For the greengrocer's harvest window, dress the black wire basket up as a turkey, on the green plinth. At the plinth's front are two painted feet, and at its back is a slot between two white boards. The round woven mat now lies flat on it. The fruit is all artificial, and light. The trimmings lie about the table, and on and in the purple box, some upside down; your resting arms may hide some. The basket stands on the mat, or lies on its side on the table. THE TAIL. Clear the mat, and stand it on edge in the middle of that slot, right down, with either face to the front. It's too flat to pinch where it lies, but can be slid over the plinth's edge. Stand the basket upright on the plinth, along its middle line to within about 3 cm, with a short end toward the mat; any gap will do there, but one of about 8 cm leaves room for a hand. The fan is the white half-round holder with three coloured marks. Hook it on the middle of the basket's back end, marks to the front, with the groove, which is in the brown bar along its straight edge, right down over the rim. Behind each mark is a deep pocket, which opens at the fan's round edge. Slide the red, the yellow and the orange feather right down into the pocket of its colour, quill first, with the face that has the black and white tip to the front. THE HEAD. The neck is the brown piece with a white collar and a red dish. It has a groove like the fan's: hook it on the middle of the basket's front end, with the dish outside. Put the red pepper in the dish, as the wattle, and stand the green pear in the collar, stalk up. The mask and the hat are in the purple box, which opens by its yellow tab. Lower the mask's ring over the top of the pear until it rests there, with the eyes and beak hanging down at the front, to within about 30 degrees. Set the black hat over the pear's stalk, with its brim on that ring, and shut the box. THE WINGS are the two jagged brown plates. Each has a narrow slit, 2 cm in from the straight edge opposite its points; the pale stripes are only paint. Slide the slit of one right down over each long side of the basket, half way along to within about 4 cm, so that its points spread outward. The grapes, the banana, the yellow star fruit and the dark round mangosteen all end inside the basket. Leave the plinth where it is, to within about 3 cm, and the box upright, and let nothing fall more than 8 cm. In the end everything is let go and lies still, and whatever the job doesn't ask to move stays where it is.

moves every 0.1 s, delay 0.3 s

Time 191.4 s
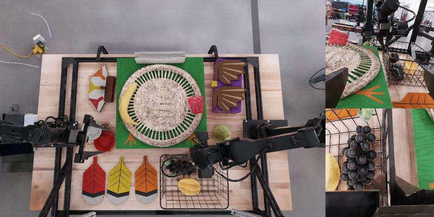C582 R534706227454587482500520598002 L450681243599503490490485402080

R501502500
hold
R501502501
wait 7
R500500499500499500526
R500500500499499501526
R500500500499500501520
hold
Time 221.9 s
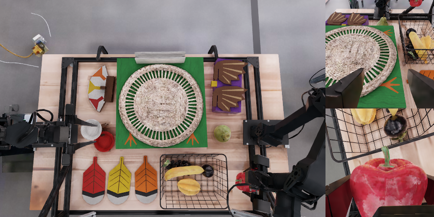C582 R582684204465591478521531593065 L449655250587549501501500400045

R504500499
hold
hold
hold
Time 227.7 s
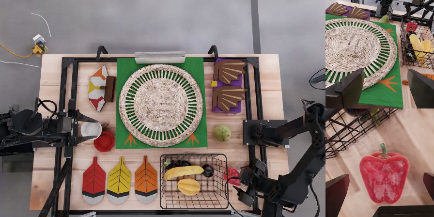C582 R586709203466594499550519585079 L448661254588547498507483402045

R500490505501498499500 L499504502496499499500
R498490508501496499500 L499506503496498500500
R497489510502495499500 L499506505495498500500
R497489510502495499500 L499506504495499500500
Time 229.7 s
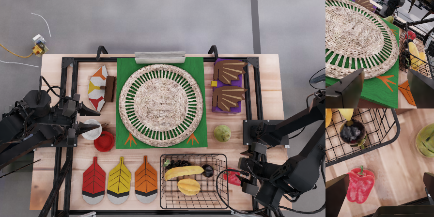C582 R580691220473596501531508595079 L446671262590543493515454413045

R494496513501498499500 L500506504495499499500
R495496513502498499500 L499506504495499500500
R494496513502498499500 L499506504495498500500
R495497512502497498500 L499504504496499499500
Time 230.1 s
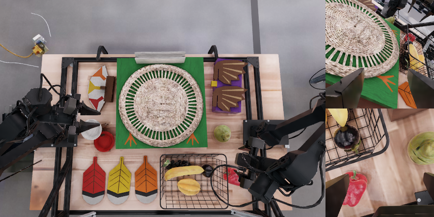C582 R577689226474597502527505596079 L446672264591540493517448416045

R495497512501497498500 L499505504496499500500
R495498513501498499500 L499505504495499500500
R494499514501499499500 L499506504495498500500
R494499513502498499500 L499506504495498500500
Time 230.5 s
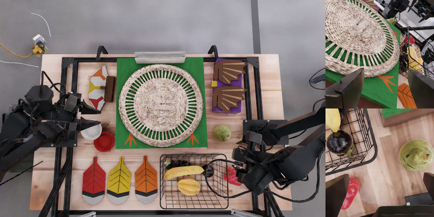C582 R575688231477597503524503597079 L445674265591540492518443420045

R494499513502497498500 L500506504495498500500
R494498514502498498500 L499506504495499499500
R494498514501498499500 L499506504495499499500
R495499512501498499500 L499505503495499500500
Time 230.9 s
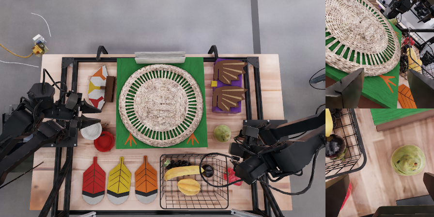C582 R573687236478597504522500598079 L445677267592539492520438424045

R496500513501498499500 L500505503495499500500
R495500513501498498500 L499506504495498500500
R494501514 L499506504495498500500
R494501513501498499500 L499506504495499500500
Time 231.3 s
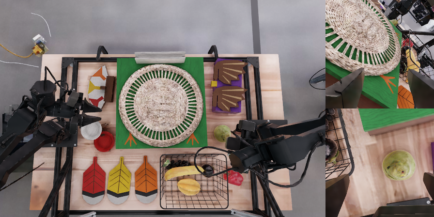C582 R571687241480598505520499598079 L445679268592538491520433428045

R495501514501498498500 L499506504495499500500
R495501514501498498500 L499506504495498499500
R495501513501498499500 L499506504495498500500
R495501512501498499500 L499505504496499500500
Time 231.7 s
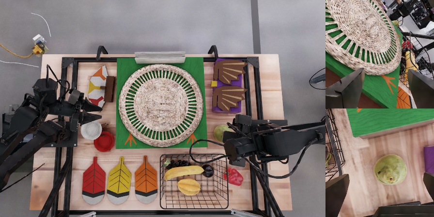C582 R569687246482598505518498598079 L444681270592537490522428434045

R495501513501498499500 L499505504495499500500
R495501513500498499500 L499506504495498499500
R495502514500498498500 L500506504495498499500
R495502513500498498500 L500506504495498500500
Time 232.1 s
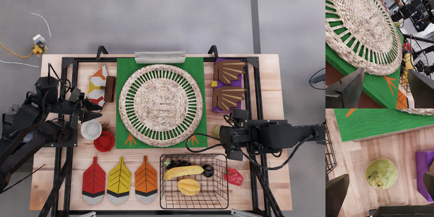C582 R566687252484598506515496599079 L444683271593536490523424439045

R495502514501498498500 L499505504495499500500
R495502514501498498500 L499506504495499500500
R495502514500497498500 L499506504495499500500
R495502513 L499505503496499500500
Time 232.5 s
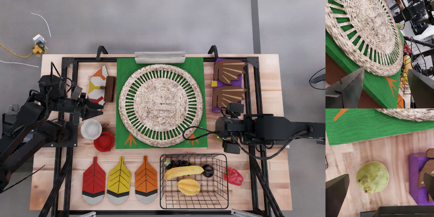C582 R565688257486599506513496599079 L444686273593535490524420446045

R496502512500498499500 L499505504496498499500
R496503513500498499500 L499505504495498499500
R495503514500498498500 L499505504495498500500
R495503514500497498500 L499505504495499500500
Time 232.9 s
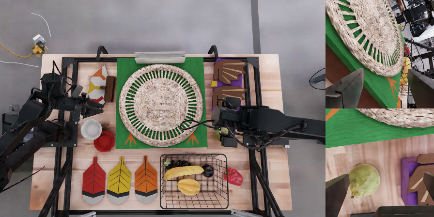C582 R563689263488599505509496599079 L443688275593534489525417451045

R496503513500497498500 L499506504495499500500
R496503514500497498500 L499506504495498499500
R495503514500497498500 L499506504495498499500
R496503512 L500505504495499500500
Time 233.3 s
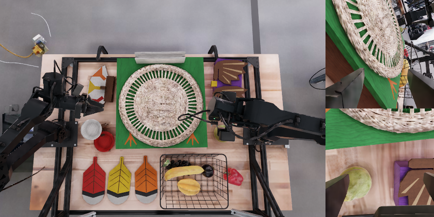C582 R561690269490599505506496600079 L443690276594533489526413458045

R496503512500498499500 L500505503495499500500
R495503513500497498500 L499505504496499499500
R495503513500496498500 L499505505496498499500
R495504513500496498500 L499505504495498500500
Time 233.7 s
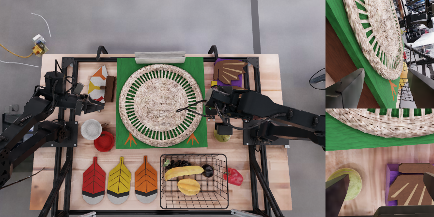C582 R559691273492600504503496600079 L443692278594532489526410464045

R496504513499497498500 L499506504495499500500
R496504514499497498500 L499506504495499500500
R496503513499497498500 L499505504496499499500
R497504511500497498500 L499505503496498500500
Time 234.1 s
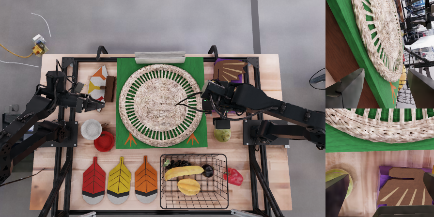C582 R557693279495600503498497600079 L442695280595530489526408471045

R497502507 L500503502497499500500
R497502506500498499500 L500503502496499500500
R497502508499498498500 L499505504496499499500
R498502508499498498500 L499505505495499499500
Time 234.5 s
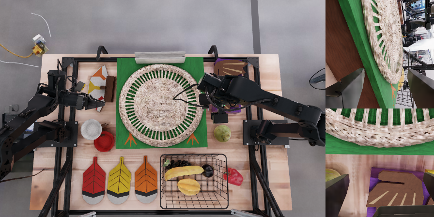C582 R556694283496600502494498600079 L442696281595529490526407476045

R498502507499498499500 L499505504495498500500
R497502506500498499500 L499504503496498500500
R498502506 L499504503497499500500
R498501506500498499500 L500504503497499500500
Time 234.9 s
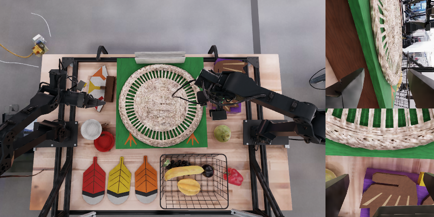C582 R555695286498600501492499600079 L442698282595528489526405482045

R498501505 L500503503497499499500
R498502504 L499503502497499499500
R499502504500499499500 L499503502497499500500
R500501503 L500502501
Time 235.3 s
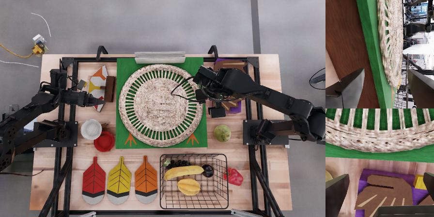C582 R554695288499600501489499599079 L442700283596527490526404486045

L500503502497500500500
L500504502497500500500
L499503503497499500500
L499503503497499499500
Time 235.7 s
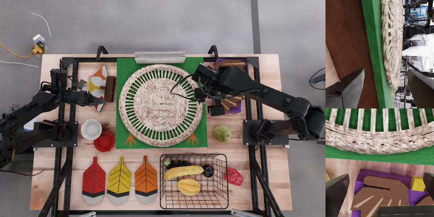C582 R553696289500600501488499599079 L441701284596527490526404490045

L499503503496499499500
L500504502496499500500
L500503503497499500500
L500502502
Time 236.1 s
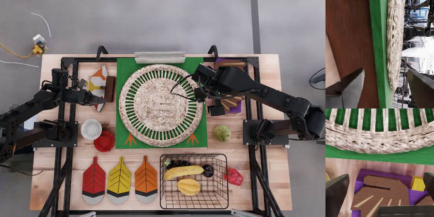C582 R553696289500600500488499599079 L441702285596526490525403494045

hold
hold
hold
hold
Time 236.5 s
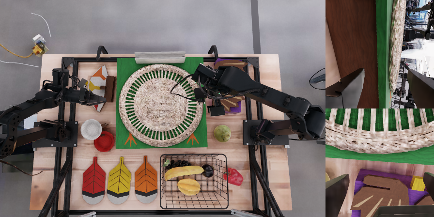C582 R554696289500600500488500599079 L441703286596525490525403498045

R499506500500499500471 L503501499
R498512500500499500471 L507502499
R498515499499500500481 L508502498
R499515499 L509502498
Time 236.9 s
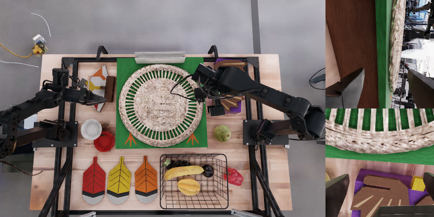C582 R554696289500600500488500599070 L441703286596525490525403497045

R500510500 L506502499
R495508499 L508502499
R490509498 L511503498
R490507498 L510503498
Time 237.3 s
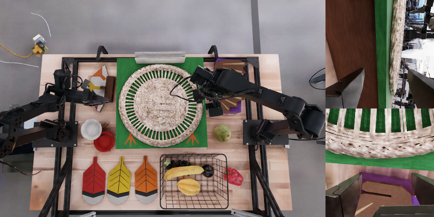C582 R553701289500600500487500599051 L444704286596525490525403498045

R489503498 L505501499
R488500499
R487500499
R488500499
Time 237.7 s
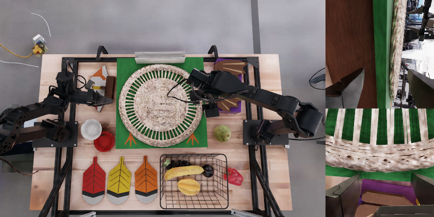C582 R550705289500600500488500599051 L448705285596525490525403498045

R489499498
R490499498
R491500499
R492500499
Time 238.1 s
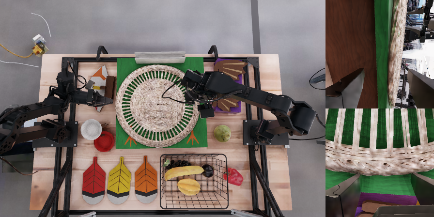C582 R545705288500600500488500599051 L448705285596525490525403498045

R492500498
R492499499
R494500499
R494499499
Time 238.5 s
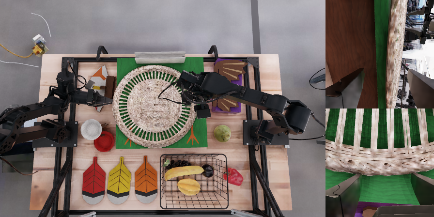C582 R542704288501600500488500599051 L448705285596525490525403498045

R495500499
R495500500
R495500499
R495500499
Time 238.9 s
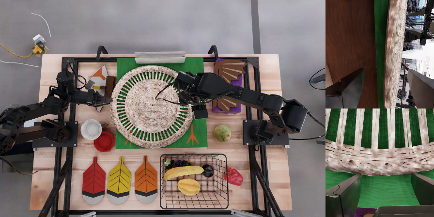C582 R540704288501600500488500599051 L448705285596525490525403498045

R495500499
R495499499
R495499499
R495500499
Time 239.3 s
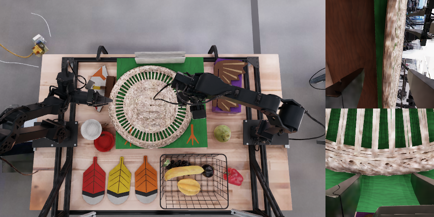C582 R538704287501600500488500599051 L448705285596525490525403498045

R495500500
R495500500
R497499500
R498500499
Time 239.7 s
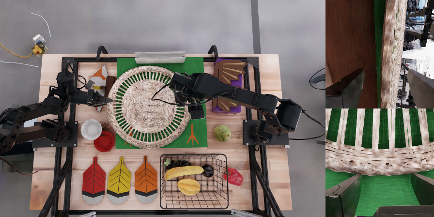C582 R536704287501600500488500599051 L448705285596525490525403498045

hold
hold
hold
L500500500499500500460
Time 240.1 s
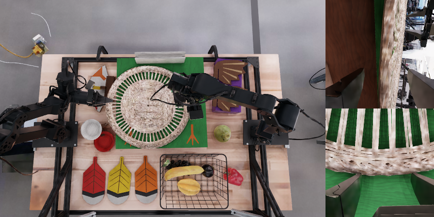C582 R535704287501600500488500599051 L448705285596525490525403498045

L500501500499500500460
L500500500500500500467
L500500500500500500487
L500501500500500500488
L500501500500500500489
